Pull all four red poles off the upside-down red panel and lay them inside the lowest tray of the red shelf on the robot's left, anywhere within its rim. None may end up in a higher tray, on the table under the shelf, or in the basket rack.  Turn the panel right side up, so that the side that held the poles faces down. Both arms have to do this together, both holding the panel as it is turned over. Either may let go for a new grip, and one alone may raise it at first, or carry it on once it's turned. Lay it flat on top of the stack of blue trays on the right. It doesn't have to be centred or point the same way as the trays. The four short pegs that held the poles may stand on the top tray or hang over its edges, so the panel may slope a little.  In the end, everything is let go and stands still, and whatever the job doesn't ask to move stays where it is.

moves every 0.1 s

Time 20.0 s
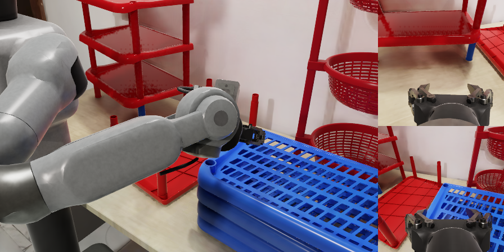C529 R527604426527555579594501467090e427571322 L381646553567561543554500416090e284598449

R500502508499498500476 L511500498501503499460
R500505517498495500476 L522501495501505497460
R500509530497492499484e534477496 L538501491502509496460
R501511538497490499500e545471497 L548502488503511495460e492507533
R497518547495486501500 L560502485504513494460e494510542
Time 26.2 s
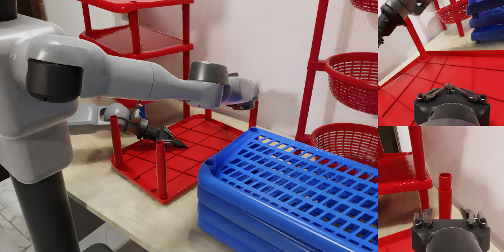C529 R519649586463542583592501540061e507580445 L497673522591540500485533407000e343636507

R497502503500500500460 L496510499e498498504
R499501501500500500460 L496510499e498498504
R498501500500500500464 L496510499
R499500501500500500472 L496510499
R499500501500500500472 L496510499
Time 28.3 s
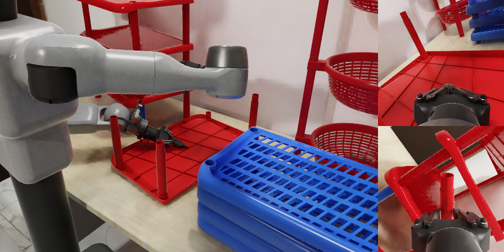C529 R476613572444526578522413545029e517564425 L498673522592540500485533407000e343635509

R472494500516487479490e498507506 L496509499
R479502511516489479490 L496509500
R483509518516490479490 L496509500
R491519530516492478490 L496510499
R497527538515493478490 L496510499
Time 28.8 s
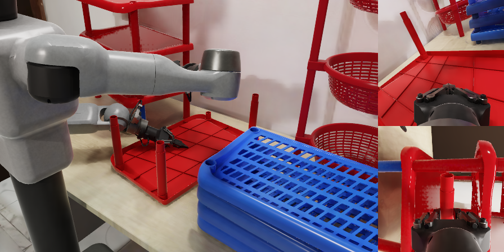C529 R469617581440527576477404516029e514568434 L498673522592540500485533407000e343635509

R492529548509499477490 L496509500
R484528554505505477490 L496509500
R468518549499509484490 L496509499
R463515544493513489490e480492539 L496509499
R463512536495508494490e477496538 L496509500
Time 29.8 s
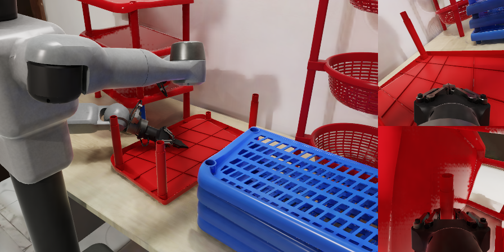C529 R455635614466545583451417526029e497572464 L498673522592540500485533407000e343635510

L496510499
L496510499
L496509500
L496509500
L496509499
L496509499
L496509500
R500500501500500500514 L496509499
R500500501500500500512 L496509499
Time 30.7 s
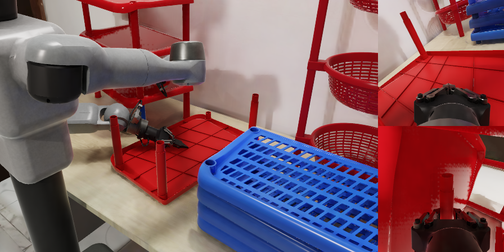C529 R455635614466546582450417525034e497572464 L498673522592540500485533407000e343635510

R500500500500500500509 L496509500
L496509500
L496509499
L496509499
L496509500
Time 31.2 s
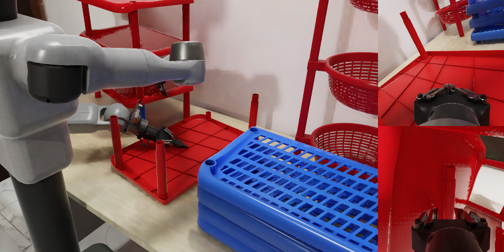C529 R455635614466546582450417525039e497571463 L498673522592540500485533407000e343635510

R505493493501500499500 L496509500
R508487486 L496509499
R515478485510499496500 L496509499
R519471486518497493500 L496509500
R518480492522495490500 L496509500
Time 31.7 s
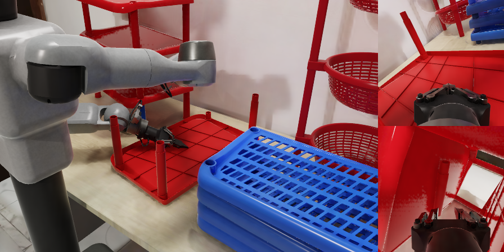C529 R459624609466531589442419506039e503571455 L498673522592540500485533407000e343635510

R518485502526495489500 L496509499
R526491492524500498500 L496509499
R536493478521503506500 L496509500
R546497463511507516500 L496509500
R551499455503510523500 L496509499
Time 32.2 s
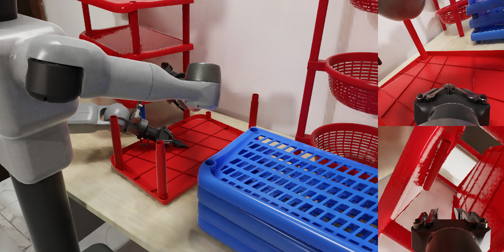C529 R474615599469496595449416480039e506581444 L498673522592540500485533407000e343635510

R546496451500510526527 L496509499
R543497450497510528527 L496509500
R539497450495509528517 L496509500
R538498451495509528500 L496509499
R538498452495509528500 L496509499
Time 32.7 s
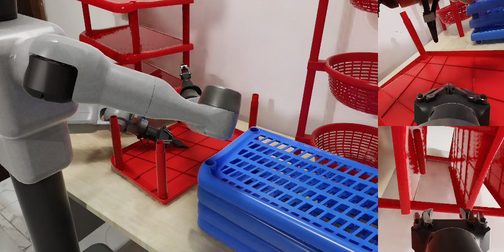C529 R494613576490491599495401490065e513585417 L498673522592540500485533407000e343635510

R536499452494508528500 L496509500
R536499453494509527500 L496509500
R537500454495510527500 L496509499
R536503455495510528500 L496509499
R537505456495510528500 L496509500
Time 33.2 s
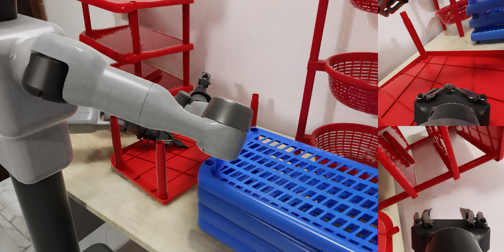C529 R512615554509501600545411497065e513581393 L498673522592540500485533407000e343635510

R537506459497511527500 L496509500
R537508461497512526500 L496509499
R534514464498512527500 L496509499
R534515467499513527500 L496509500
R533522473499515526500 L496509500
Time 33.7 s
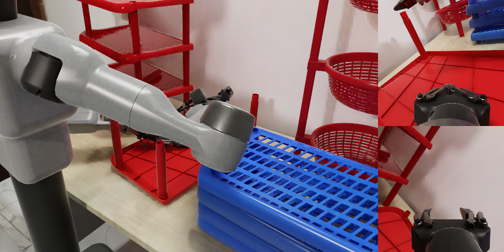C529 R530622536528514595581444484065e511577379 L498673522592540500485533407000e343635510

R531523478499516525500 L496509499
R528529485500516525500 L496509499
R528530489501517525500 L496509500
R528532494501517524500 L496509500
R527530498500516522500 L496509499
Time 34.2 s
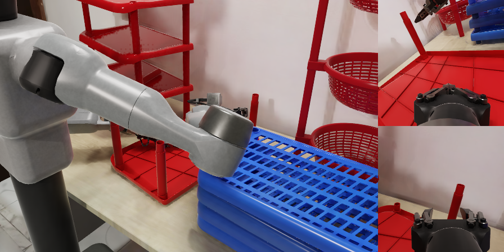C529 R545638528545531584589485457065e510580380 L498673522592540500485533407000e343635510

R526527504500513518500 L496509499
R525521509501510514500 L496509500
R520515511501507508500 L496509499
R515509513500504504500 L496509499
R507504509 L496509500
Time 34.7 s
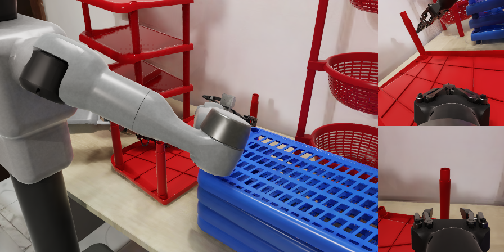C529 R555647532550540577584501445065e511585387 L498673522592540500485533407000e343635510

R503499505 L496509500
L496509499
L496509499
L496509500
L496509500
L496509499
L496509499
L496509500
R506502508 L496509500
R511504516 L496509499
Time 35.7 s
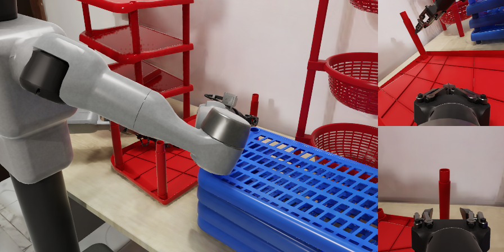C529 R557647534550540577584501445065e511586390 L498673522592540500485533407000e343635510

R514504523 L496509499
R515504526 L496509500
R512503522 L496509500
R509501517 L496509499
R504501509500499500460 L496509499
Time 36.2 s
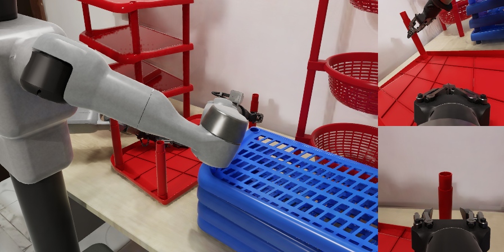C529 R563649544550540577584502445059e512589399 L498673522592540500485533407000e343635510

R501500504500499500460 L496509500
R500500500500500499460 L496509500
R500500500500500499465 L496509499
R500500500500500500472 L496509499
R500500500501500500472 L496509500
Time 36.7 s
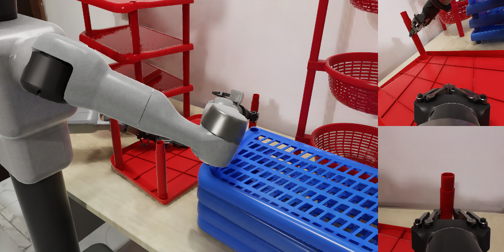C529 R563649545549540577584501446029e512589400 L498673522592540500485533407000e343635510

R500500500501500500472 L496509500
R500490500 L496509499
R500480500 L496509499
R494464498500498496490 L496509500
R487452499500496493490 L496509500
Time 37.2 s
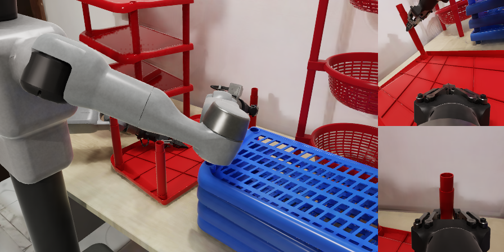C529 R561641544549539578585499447028e512586397 L498673522592540499485533407000e343635510

R468459494499491486490 L496509500
R453465490499487480490 L496509500
R444477486497486478490 L496509500
R444479485497486478490 L496509500
R443481485496485478490 L495500500
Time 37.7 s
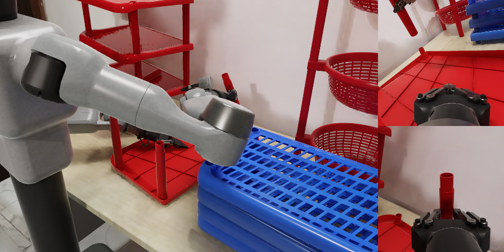C529 R537624540542525587587463468028e513580387 L497673522591541500485533407000e342634511

R446482485496485477490 L494490500
R447482488498485477490 L485473500501505500540
R448483489498485477490 L480458499501509497540
R450485493499484477490 L464459503503515495540
R452486497500483478490 L451466499504521495537
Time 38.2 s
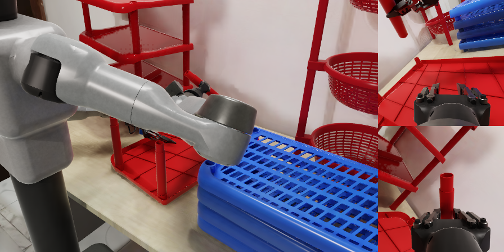C529 R510613537524512596568427493028e512574380 L484661520590540483468535412047e331627520

R457490502502482478490 L441479504503521497524
R460491506503481478490 L441481501501521496512
R468496510504481479490 L440482503499520499500
R471496514506480479490 L441480504496520501500
R477501519506480480490 L444476502493517504500e479473513
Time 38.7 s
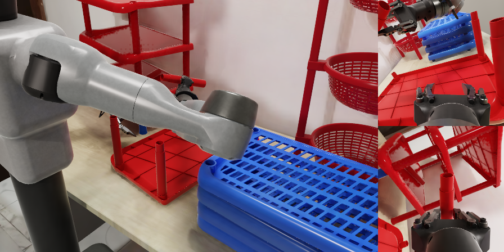C529 R490609542490501599534406504028e513573383 L451651520577537448437531429065e311610531

R479502522506479481490 L444476499490515508500e483476510
R484504526507478481490 L449475490489513510500
R488505528508478482490 L455479487490511512500
R491506531508478482490 L470483477492509510500
R490507533508478482490 L483488472494507507500
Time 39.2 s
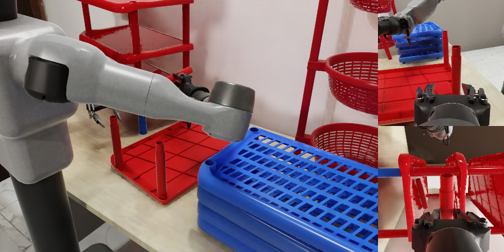C529 R481610554449498586499400497028e516575404 L428642512557538427420504440065e305600536

R489508537507479482490 L495494472496505504500
R486510540506480481490 L505498480
R482512548503483479490e488483580 L506498489
R478515554500487477490e482474581 L502498495e500495505
R476514548494497479490 L501498499e499492506
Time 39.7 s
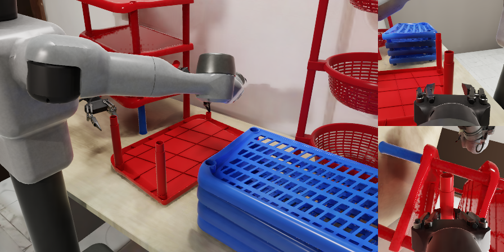C529 R474618576430518570465407489028e512571438 L428641506554538425418500442065e306600536

R478513541491506484490 L500498499
R480511527491511489490 L501498498
R482510523490515491490e502481502 L501498498
R479513523490515492490e498483510 L501498498
R479518526490515491490 L501498499
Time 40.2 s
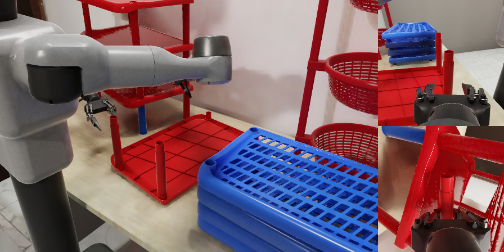C529 R469626593458545579447417519028e510563445 L428641506553538425418500442065e306599537

R474521526492511494490 L501498499e500494504
R473521526495506497490 L501498499e500493505
R482518521497503498490
R488516515
R495509508
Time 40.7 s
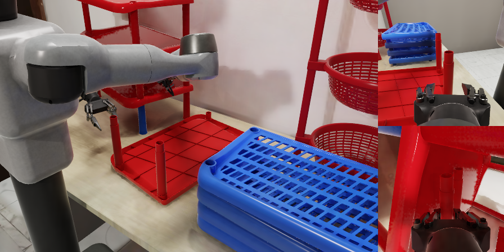C529 R461634604468552579446421529028e504565456 L428641506553538425418501442065e306597538

R498505502
R499502499
R500502499
R499502499
R499502499
R499502498
R499502498
R499502499
R499502499
R499502498
R499502498
R499502499
R499502499
R499502498
R500502498
R500502499
R499502499
R500502499
R499502498
R499502498
R499502498
R500502499
R500502499
R500502499
R500502499500500500514
R500502499500500500512
R500502499500500500510
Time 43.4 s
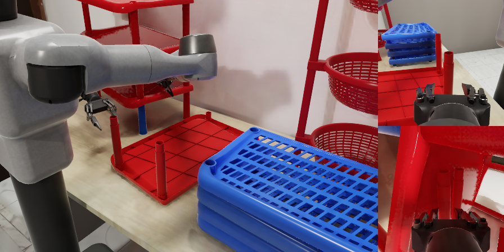C529 R461635604468552579446421529038e503566457 L428641506553538425418501443065e306597538

hold
hold
hold
hold
R503495492
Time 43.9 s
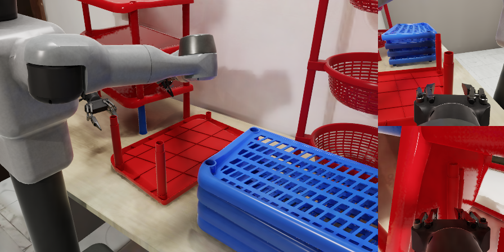C529 R461635603468552579446421529039e504566455 L428641506553538425418501443065e306597538

R506488485
R516479474504502504500
R524474466508505509500
R532483460511509515500
R535491459514511520500
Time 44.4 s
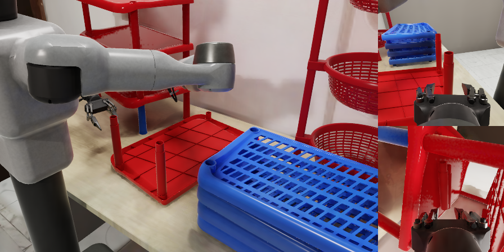C529 R470624590467534588461410520039e513567437 L428641506553538425418501443065e306597538

R533507452505515521500
R531515448495519522500
R522510450489518520461
R519512451485517519461
R517508454484517518474
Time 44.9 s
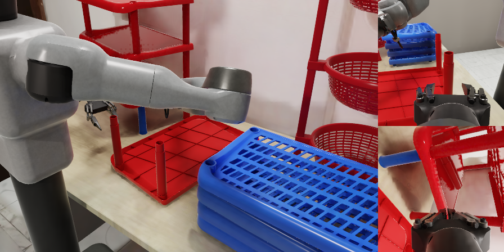C529 R484631565486539591505408540003e517572411 L428641506553538425418501443065e306597538

R516510456482516517493
R514510458482516516500
R515509459483516515500
R513512460483516515500
R515515461482517515500
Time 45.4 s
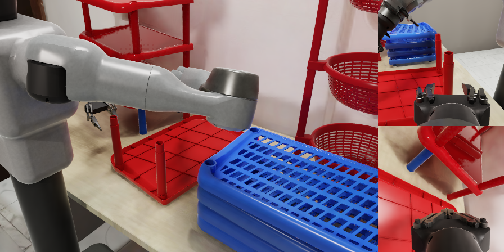C529 R491641542496566575546435560000e518568398 L428641506553538425418501443065e306597538

R512520464482518514500
R512524466483518513500
R507528473485515511500
R508530477487514508500e502495510
R504535486491510506500e502496514
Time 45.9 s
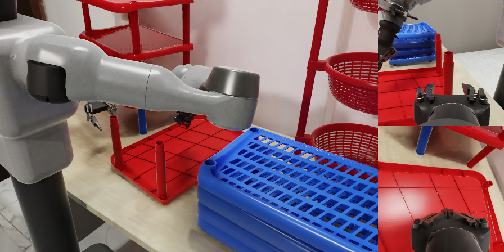C529 R497656526500584554574464556000e518568398 L428641506553538425418501443065e306597538

R504538491494506503500
R501537495496503502500
R497534498
R497525501e501499512
R498519500e502494512
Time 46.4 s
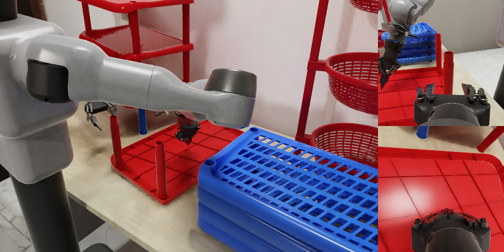C529 R497672524500586550578468554000e518570403 L428641506553538425418501443065e306597538

R501509501
R501504502
R500503503
R499503502e502491508
R498504501e502489509
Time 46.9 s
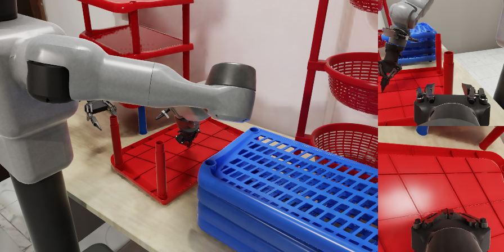C529 R497675524500586550578468554000e518568406 L428641506553538425418501443065e306597538

R500503501
R500502501
R499502500
R499502499
R499502499
R499502499
R499502499
R499502499
R499502499
R499503499 L505502492
R499503499 L511503485
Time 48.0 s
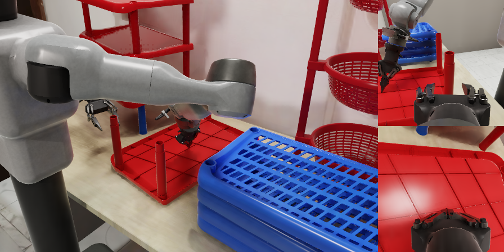C529 R497675525501586551577467554000e518566407 L430642504554538425418501442065e306598538

R499503499 L514504477
R499503499e501491507 L516504475
R499504499e501488509 L513503479
R499504499 L510502484
R499504498 L505502493499500500460
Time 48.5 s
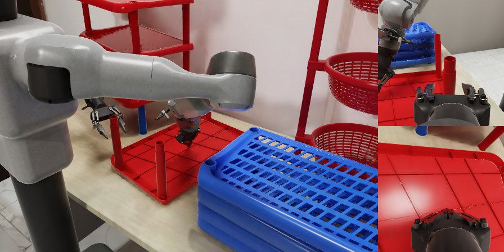C529 R497675525501586551577467554000e519563409 L436643495554538425418501443059e311604537

R499504498 L501500497499500500460
R499504498 L500501500500500500460
R499504498 L500501500500500500465
R499504498 L500501500500500500472
R499504497 L500501500500500500472
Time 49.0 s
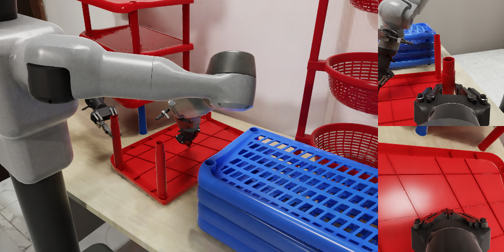C529 R497675525501586551577467554000e519563409 L436643494553537424418501443029e311604537

R499504497 L500501500500500500472
R499504497 L500490500
R499504497 L500480500
R499504497e501491507 L496465505504500499490
R499504497e501488509 L493458510509499498490
R500504497 L483464521519498496490e473465504
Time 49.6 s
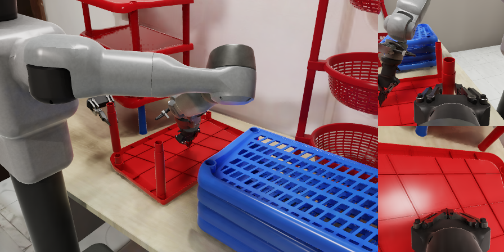C529 R497675525500586551577467554000e519560411 L433631498555544429419507442029e306594539

R500504497 L475473529527498494490e462449501
R500504497 L472479531530498494490
R500504497e500491507 L472482530530498494490
R500504497e500489509 L476487533528498494490
R500504497 L480491537528499494490
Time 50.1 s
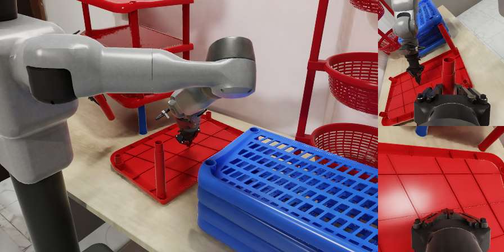C529 R497675525500586551577467554000e519557413 L422622518566566463426547452029e288554537

R500504497 L485495544527499493490
R500504497 L488498547526500493490e504427480
R500504497e500491507 L493500553525500492490e503458486
R500504497e500489509 L497501554525500491490
R500504497 L501502558524499490490
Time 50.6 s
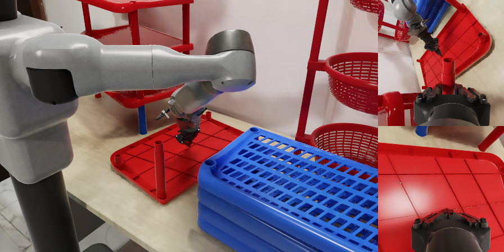C529 R497675525500586551577467554000e519554415 L419620545578563496437576483029e288526531

R499504497 L503503560524499489490
R499504497 L505504562523500489490
R500504497 L506506561522500490490
R499504497e499491508 L506506565522500490490
R499504497e499489509 L506507566521500490490
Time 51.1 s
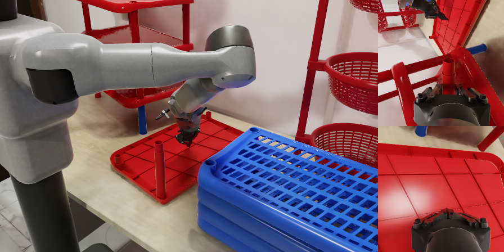C529 R497675525500586551578467554000e519553416 L424621576589542517455587521029e288541536

R500504496 L504508571519499491490
R499504496 L503506573518498491490
R499504496 L499507575512497494490
R499504496 L495509574506496497490
R499504496e499493507 L492510568495494503490
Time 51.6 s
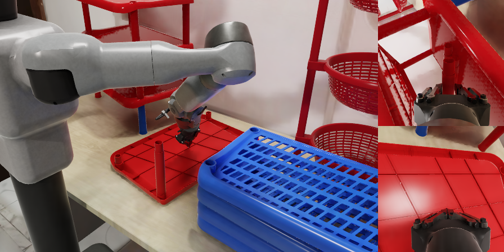C529 R497675525500586552577467554000e519551418 L425628610592531525462585536029e291570539

R499504496e499491509 L489515557484493508490e516538504
R499504496 L501512544487494506490e522540506
R499504496 L513515534492495503490
R499504496 L517514519496498501490
R499504496 L514510513
